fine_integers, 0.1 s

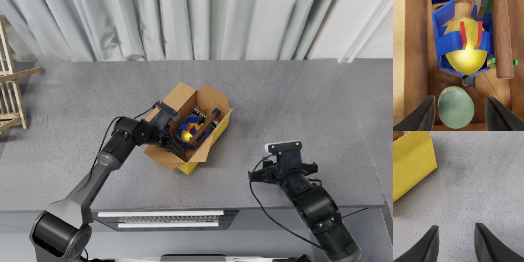R 264 -211 216, 70 7 -71, 13 -99 3, 32. L 379 69 116, 35 -34 -88, -65 -76 4, 43. Camera 6 -14 864, 47 0 -88, 0 -100 0
26375,-21130,21608,-28729,-2053,-11863,3224,37902,6893,11613,26887,-9754,6686,4342

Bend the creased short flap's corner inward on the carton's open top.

26881,-14990,23117,-27456,-4351,-13210,2194,40332,6688,16935,25202,-10573,7988,3876
